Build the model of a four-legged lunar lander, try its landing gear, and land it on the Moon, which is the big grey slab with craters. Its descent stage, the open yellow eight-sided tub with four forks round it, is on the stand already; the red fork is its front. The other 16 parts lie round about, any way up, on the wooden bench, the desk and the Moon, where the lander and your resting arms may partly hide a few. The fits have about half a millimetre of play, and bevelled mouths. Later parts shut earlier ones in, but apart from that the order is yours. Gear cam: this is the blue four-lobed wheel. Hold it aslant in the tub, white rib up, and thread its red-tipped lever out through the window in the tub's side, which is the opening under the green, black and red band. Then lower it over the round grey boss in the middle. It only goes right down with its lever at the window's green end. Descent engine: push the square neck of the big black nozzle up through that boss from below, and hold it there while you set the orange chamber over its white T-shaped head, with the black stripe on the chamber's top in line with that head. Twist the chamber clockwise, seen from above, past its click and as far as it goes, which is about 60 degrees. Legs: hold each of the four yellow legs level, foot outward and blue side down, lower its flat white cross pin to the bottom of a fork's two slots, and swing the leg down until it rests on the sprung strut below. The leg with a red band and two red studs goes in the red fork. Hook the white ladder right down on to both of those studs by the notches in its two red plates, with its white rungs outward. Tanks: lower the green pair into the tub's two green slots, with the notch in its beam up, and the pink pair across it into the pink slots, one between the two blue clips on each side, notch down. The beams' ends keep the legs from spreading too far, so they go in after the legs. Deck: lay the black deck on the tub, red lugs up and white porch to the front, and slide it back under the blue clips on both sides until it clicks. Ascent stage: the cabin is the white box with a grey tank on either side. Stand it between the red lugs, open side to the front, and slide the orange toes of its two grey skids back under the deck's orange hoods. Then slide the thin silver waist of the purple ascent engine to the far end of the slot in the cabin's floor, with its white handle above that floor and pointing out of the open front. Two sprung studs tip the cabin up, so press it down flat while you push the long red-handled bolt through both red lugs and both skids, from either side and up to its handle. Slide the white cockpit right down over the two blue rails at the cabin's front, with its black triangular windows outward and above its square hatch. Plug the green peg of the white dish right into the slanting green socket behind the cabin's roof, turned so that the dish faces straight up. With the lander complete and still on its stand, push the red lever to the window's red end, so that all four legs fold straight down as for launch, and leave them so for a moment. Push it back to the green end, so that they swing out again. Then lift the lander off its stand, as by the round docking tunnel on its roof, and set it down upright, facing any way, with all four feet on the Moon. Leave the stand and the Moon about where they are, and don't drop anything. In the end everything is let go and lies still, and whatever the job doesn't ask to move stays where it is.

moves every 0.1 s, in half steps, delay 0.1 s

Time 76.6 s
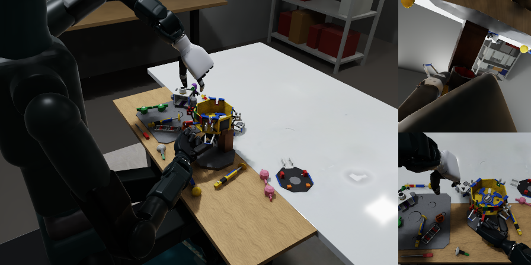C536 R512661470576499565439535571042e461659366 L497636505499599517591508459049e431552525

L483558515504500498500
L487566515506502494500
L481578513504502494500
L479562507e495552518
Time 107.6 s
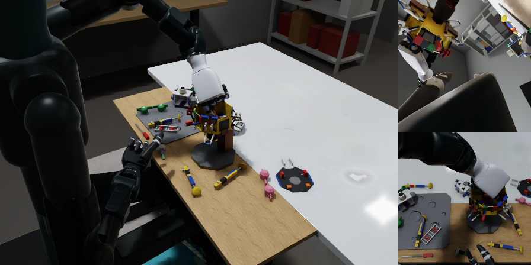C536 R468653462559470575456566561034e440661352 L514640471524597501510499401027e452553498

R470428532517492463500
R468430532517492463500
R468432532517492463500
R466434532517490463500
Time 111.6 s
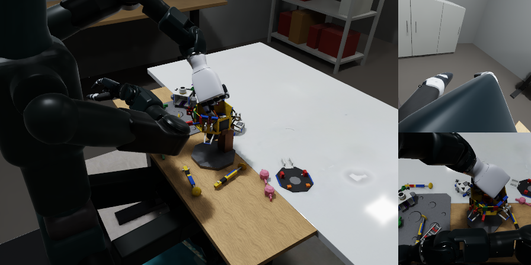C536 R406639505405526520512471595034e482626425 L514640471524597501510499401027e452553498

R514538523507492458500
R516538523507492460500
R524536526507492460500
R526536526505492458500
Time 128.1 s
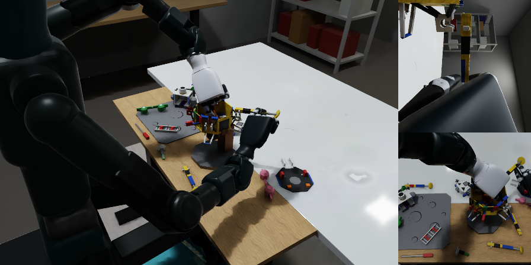C536 R552634461536497593498400497011e489644372 L514640471524597501510499401027e452553498

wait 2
L496504502
L492510501500502502490
L490512501
L490514503502500504490
L490514503
L492512501
L492512501
L492512501
L492512501
L492512501
L492510501
L492510501
R496508500 L492512501
R492516499 L492512501
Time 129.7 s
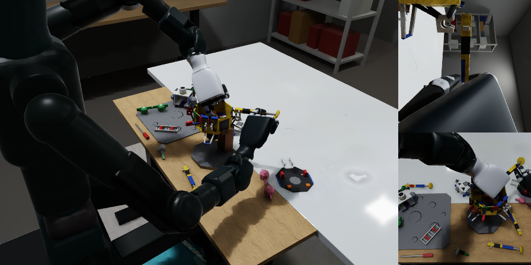C536 R551634461536497593498400497011e488644372 L514640471525597501510499400027e452553498

R494514500 L492510501
R498510498 L492510501
R498508496e485512507 L492510501
R500508498e485512511 L492512501
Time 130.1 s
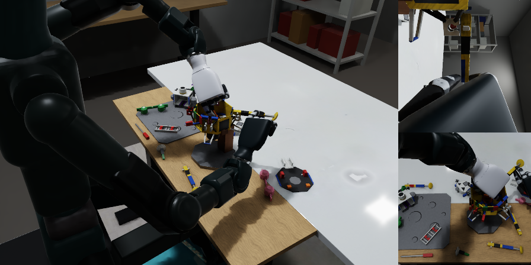C536 R550635460536497593498400497011e487645372 L514640471525597501510499400027e452553498

R500512504 L492510501
R497510510 L492510501
R501506512 L492510501
R500508506 L492510501
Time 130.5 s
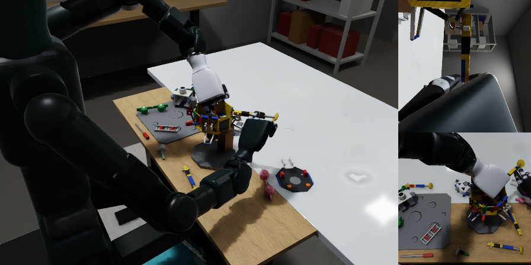C536 R551636460537496593498400497011e486646374 L514640471525597501510499400027e452553498

R498506498 L492510501
R498506498 L492510501
R500508500e489508509 L492510501
R500506500e491508509 L492510501
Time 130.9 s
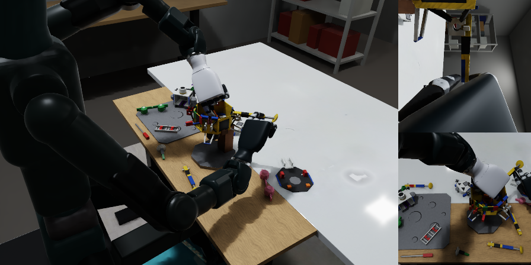C536 R550637461536497593497400498011e485646375 L514640471525597501510499400027e452553498

R500508500 L492510501
R500506498 L492510501
L492510501
L492510501
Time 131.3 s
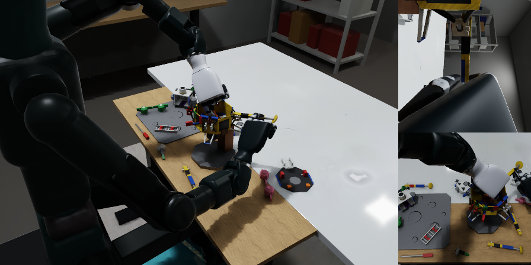C536 R550638461536497593498400498011e485647376 L514640471525597501510499400027e452553498

L492510501
L492510501
L492510501
R500506500 L492510501
R500512500500502498496 L492510501
R500514498 L492510501
R500516498 L492510501
R500516498 L492510501
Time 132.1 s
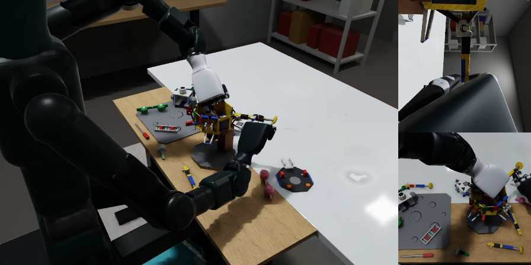C536 R550639461536496593498400496011e484647376 L514640471525597501510499400027e452553498

R500518498 L492510501
R500516498 L492510501
R500512498 L492510501
R500512498 L492510501
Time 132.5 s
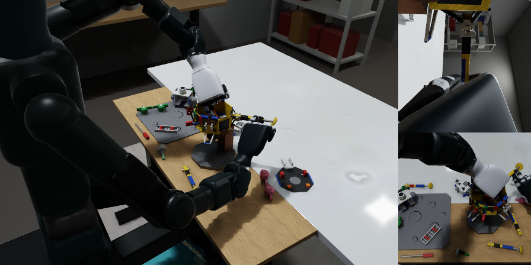C536 R550640461536495593497400496011e484647377 L514640471525597501510499400027e452553498

R500512498 L492510501
R500512498 L492510501
R500512498 L492510501
R500510498 L492510501
R500510498 L492510501
R500508500 L492510501
R500506500 L492510501
R500508500 L492510501
R500512502503496516496 L492510501
R500514502506490531496 L492510501
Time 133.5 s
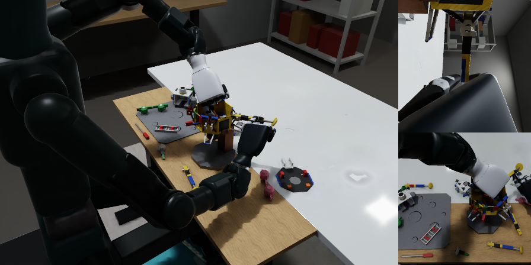C536 R550641460536495593498400496011e484648377 L514640471525597501510499400027e452553498

R496520502507492537496 L492510501
R494518500509498535496 L492510501
R492518501511500537496 L492510501
R490518501511500537496 L492510501
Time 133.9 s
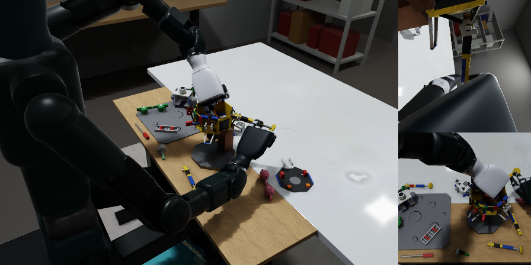C536 R550645461534500594523403492011e481650376 L514640471525597501510499400027e452553498

R488516503511500537496 L492510501
R486514503511500537496 L492510501
R486514503511500537496 L492510501
R486512505511500537496 L492510501
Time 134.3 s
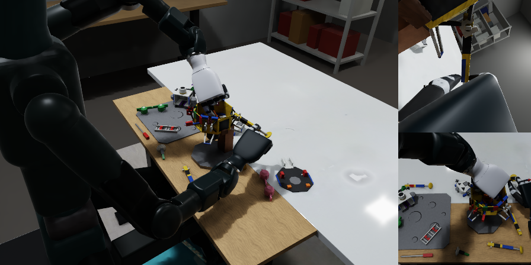C536 R548650462533503594547413486011e475653375 L514640471525597501510499400027e452553498

R484512505513500535496 L492510501
R484510503513500535496 L492510501
R490502501508500523496 L492510501
R490500501507500519496 L492510501
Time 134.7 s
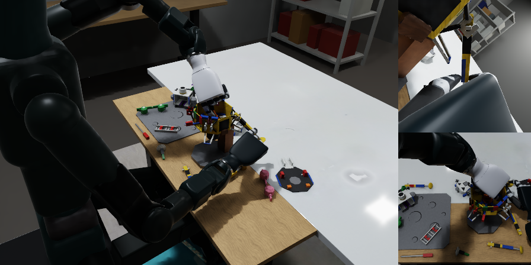C536 R545654462532505595566427482011e470656376 L514640471525597501510499400027e452553498

R488500503508500523496 L492510501
R490500503508502523496 L492510501
R490500503508502523496 L492510501
R490500503510500523496 L492510501
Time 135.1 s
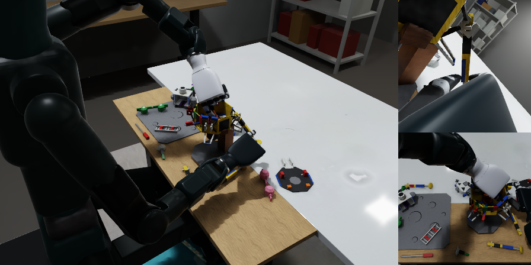C536 R542656463531507595577440479011e467657376 L514640471525597501510499400027e452553498

R488500503510500523496 L492510501
R492496501507502517496 L492510501
R498494500504502506496 L492510501
R500492500 L492510501
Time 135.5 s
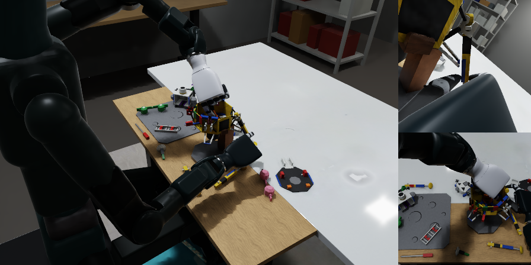C536 R541657463531508595583448477011e465658377 L514640471525597501510499400027e452553498

R502492500 L492510501
R502492500 L492510501
R502492500 L492510501
R502492500 L492510501
R502492500 L492510501
R502494500 L492510501
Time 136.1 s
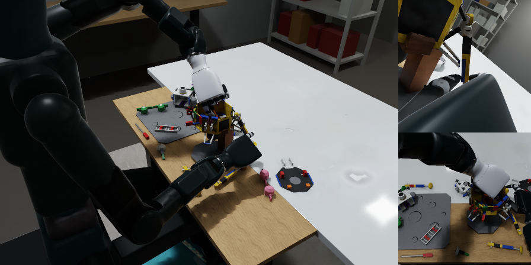C536 R541657463531507595583449477011e465658377 L514640471525597501510499400027e452553498

R502494500 L492510501
R502496500 L492510501
R502496500 L492510501
R502496500 L492510501
L492510501
L492510501
R500498500500500500525 L496504500500500502525
R500500500500500500525 L500498500500500500525
R500500500500500500512 L500500500500500500516
R496502504500498500505 L502496498500500498505
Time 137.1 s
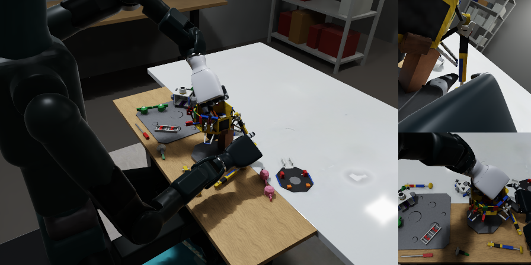C536 R541656463531507595583450476021e464659377 L513641471524597501510499400037e452553498

R489502483 L502474496
R485500463 L502454496
R496500440498502502500 L511430489500498496500
R514502425 L515418481501496492500
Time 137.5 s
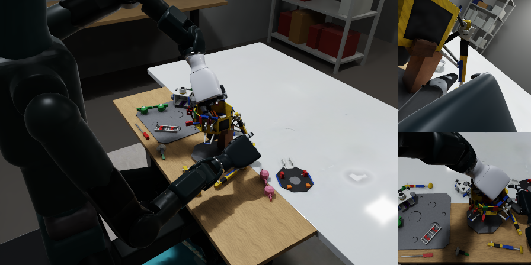C536 R540655459531506595583450476022e463659374 L512638470522598502509500400038e451550497

R517502433 L517426481501498492500
R523498436496502502500e501496462 L530440472505494490500e497454456
R529492436e505494462 L545448461509488487500e505462438
R531488432498504502500 L552452454513490487500
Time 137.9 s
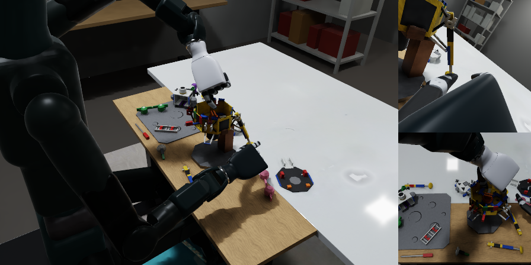C536 R544654447533507594584452474022e463659366 L515627466525597504515500401038e450543492

R529486432 L554468444511490487500
R529480432 L556488442511486487500
R529478430498502500500 L553502438511486489500
R527472430 L545520437509488491500
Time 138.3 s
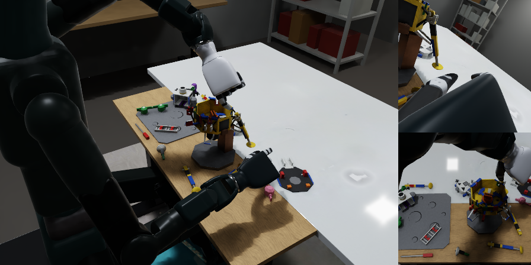C536 R550650434535507593584454472022e465656358 L525624457531594515526507404038e453542480

R523468434 L537532437509488493500
R523466434 L531540438506486494500
R521460435 L520550441506486498500
R519456437 L510556447504486500500
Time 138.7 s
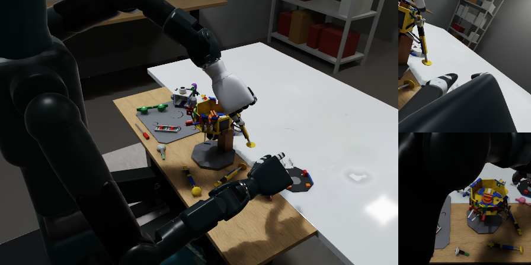C536 R555643421535507593584454471022e468653350 L532631446532591525536512408038e458549468

R517454439 L506560448504486500500e517560465
R514452443496498496500 L497564456502486502500e514560475
R510448447496496494500 L489566457498486504500
R508444446496496494500 L485568461500484506500
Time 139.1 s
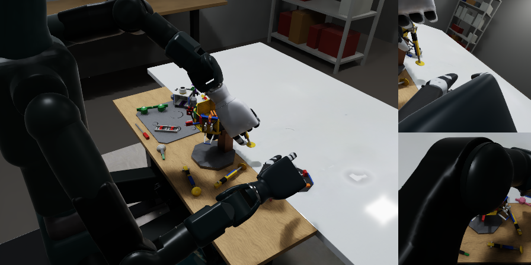C536 R558634410535506594584454472022e470648341 L532643439528591531546516412038e461560461

R504440450494496496500 L480566468502484506500
R499438456494494496500 L476568472500484506500
R499436458494494494500 L473568480500484506500e504560494
R502464472494496496500 L473564488500484506500e504558504
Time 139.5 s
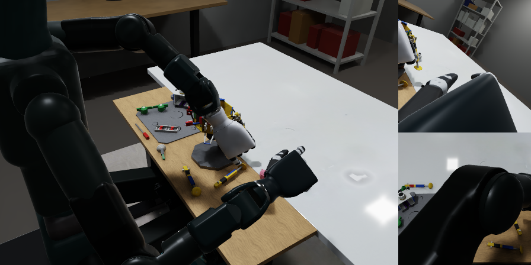C536 R559622402532505595584452474022e473642334 L528656434520591535555520418038e462570456

R501488490494498498500 L473558490496484506500
R498500498 L476548496498486504500
L482536499500488504500
L486528499500490502500
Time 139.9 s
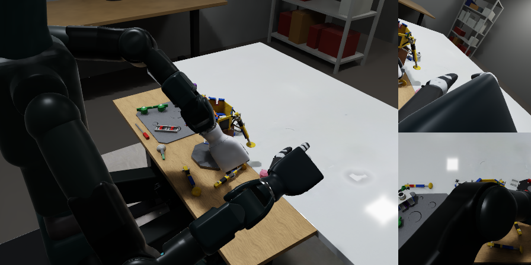C536 R559618399531507595583450476022e474639331 L523667433514592537562521424038e462579456

R498502502 L494514498e499520510
L498510504e501520516
L498512502496496502500
L501512510498494500500
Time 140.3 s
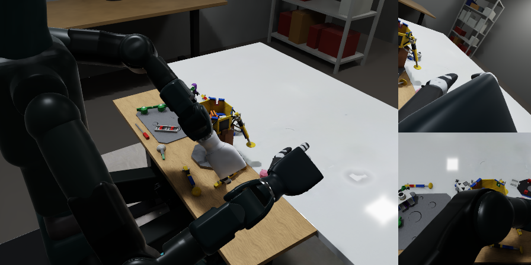C536 R559618399531507595583450476022e474639331 L521672432512592537563522426038e462583456

L503510510500494500500
L503508510
L503508510500496498500
L503508508e499518516
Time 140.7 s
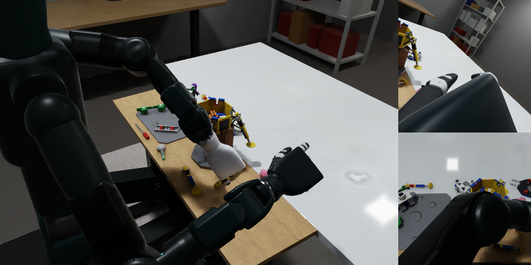C536 R559618399531507595583450477022e474639331 L520674433510592537565522427038e462586457

L505502508e499514514
L500500502496494500500
L506494506
L506494506
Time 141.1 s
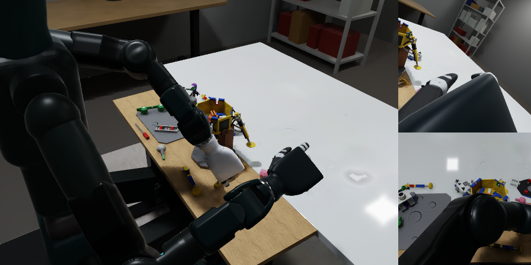C536 R559618399531507595583450477022e474639331 L520676433510592538565522428038e462588459

L506494504
L508494505
L506494504
L504496502
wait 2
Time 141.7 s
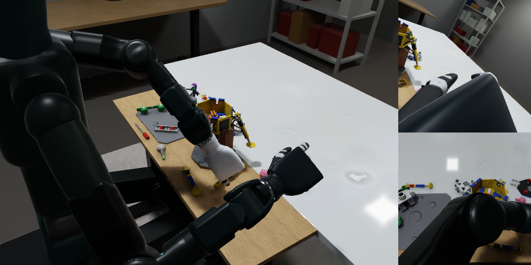C536 R559618399531507595583450477022e474639331 L520676434510592537566522428038e462588459

hold
L500506502500500500489
L502510506500500500489
L504514506
L502516506
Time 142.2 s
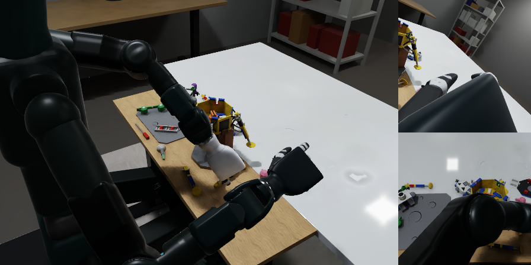C536 R559618399531507595583450477022e474639331 L521676435510592538567522429035e462589459

L502516504
L500512500
L500512500
L500516500e496522506
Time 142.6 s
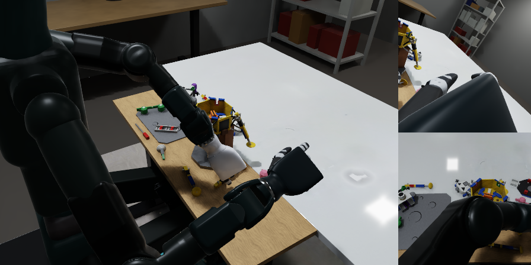C536 R559618399531507595583450477022e474639331 L521678437510592538568522430035e461591460

L498518500e496526506
L494518496
L496510498
hold
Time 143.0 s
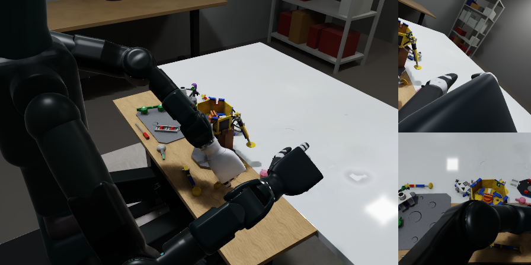C536 R559618399531507595583450477022e474639331 L521680437510592537567522429035e461594460

hold
hold
hold
L498502498500502500469
L500500500500502500469
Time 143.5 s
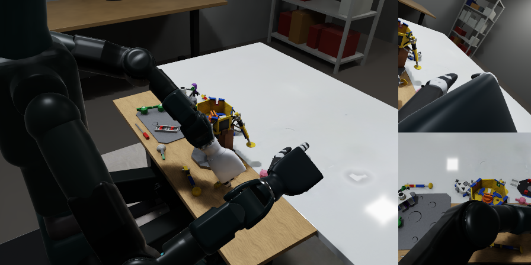C536 R559618399531507595583450477022e474639331 L521681437510592538567522429023e461594460

L500500500
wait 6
L498476494
L497452490
L514426477494500496496
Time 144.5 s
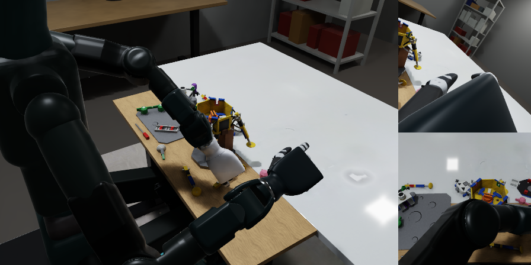C536 R559618399531507595583450477022e474639331 L520678435510592537565522428011e461591460

L534410470490500493496
L547404455483500489496
L550404444475500486496
L548404441469500488496
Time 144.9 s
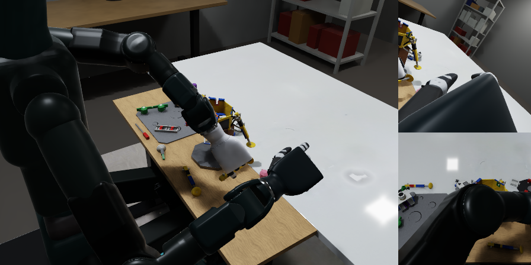C536 R559618399531507595583450477022e474639331 L526663428515595529566513426011e462583461

L544404441465500487496
L538408451463500487496e502476528
L531412458463500489496e501480536
L530416472461498489496
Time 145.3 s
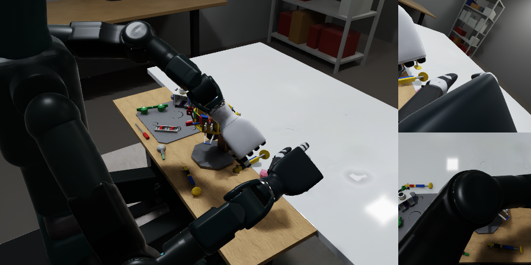C536 R559618399531507595583450477022e474639331 L533646417523597506565489425011e463577463

L529420482461496485496
L530422500463494483496
L529424512463494485496
L530428528465490483496
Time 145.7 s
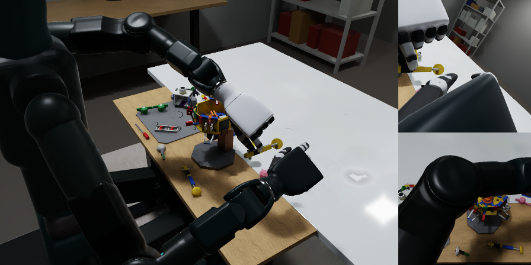C536 R559618399531507595583450477022e474639331 L539630413533592481563463432011e462574473

L531432540467488482496
L528438556469486480496
L529442568470484478496
L525452574473484480496
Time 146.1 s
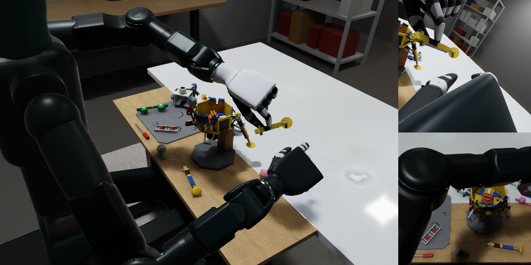C536 R559618399531507595583450477022e474639331 L545616420548580465561440447011e460575485

L519464574479484484496
L513472563483486487496
L511476565485486485496e480536549
L509478571485484485496e476544550
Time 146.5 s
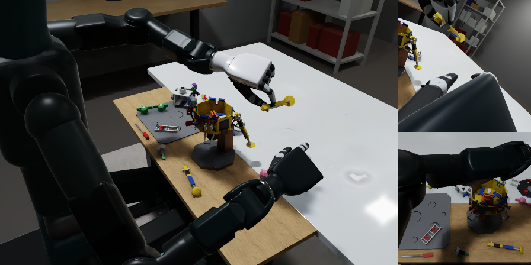C536 R559618399531507595583450477022e474639331 L549608432561568460556427462011e457578496

L509484575483482489496
L504490579485482487496
L500490578487484485496
L498494580489482487496
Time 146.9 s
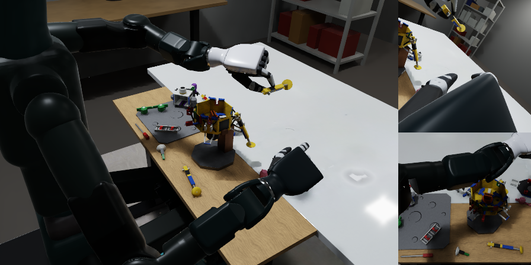C536 R559618399531507595583450477022e474639331 L551604446573557462551418475011e452585504

L500500554493488491496e476550524
L494502552493488491496e474562522
L491508568489484491496
L488514579491482491496
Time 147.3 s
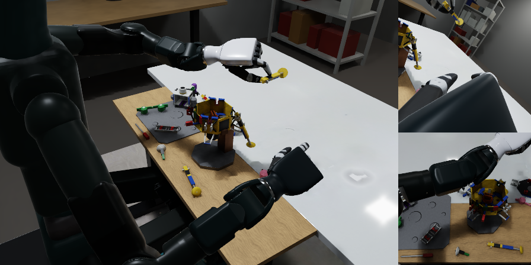C536 R559618399531507595583450477022e474639331 L550602457581548466545412483011e448593510

L494510560494486494496
L488510553495488492496e469558514
L483510561495486488496e461576511
L478526575491482491496
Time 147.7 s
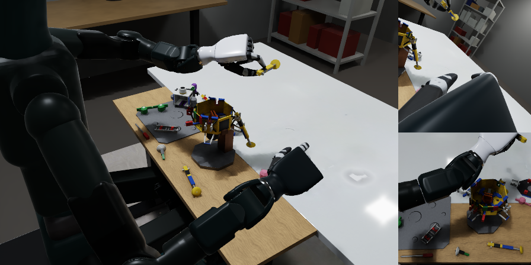C536 R559618399531507595583450477022e474639331 L549601469588540473538408489011e442601514

L484530553492486497496
L480526553494486496496e466558501
L476524556497484492496e458570497
L471536562494484494496
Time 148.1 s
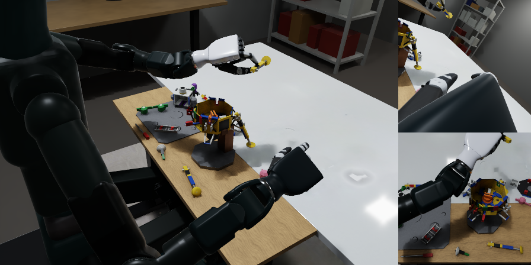C536 R559618399531507595583450477022e474639331 L545604481593533482533406495011e436612515

L479538545494488498496
L480530533498490498496e469550490
L478520530500490496496e469548486
L478526524496492498496
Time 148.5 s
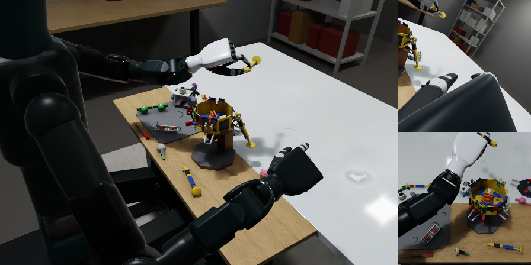C536 R559618399531507595583450477022e474639331 L540609490595529491528404497011e429623514

L483528517496494498496
L487520515
L489512511500496498496e484536479
L491508511e484540473
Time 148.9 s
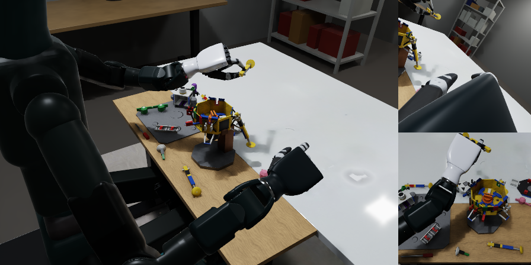C536 R559618399531507595583450477022e474639331 L538613493596528494528404498011e425628513

L491514509494496500496
L489516509
L491512509498496498496
L493506508e490528473
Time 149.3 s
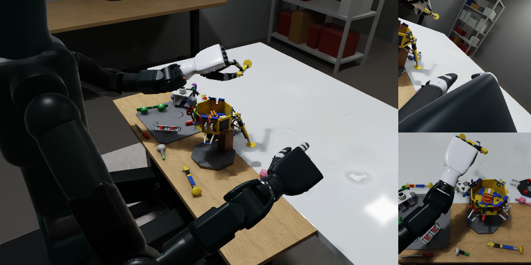C536 R559618399531507595583450477022e474639331 L536615495596527496527404499011e423633509

L498502504e494524473
L500506500
L500504498
hold
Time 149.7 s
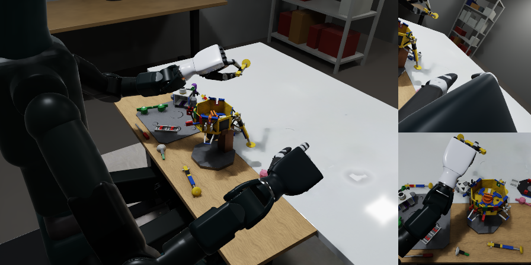C536 R559618399531507595583450477022e474639331 L535615495597526497526403499011e421636507

hold
L480524505502496496496
L461546511507492492496
L451566516506490494496
L465552511502492498496e459548459
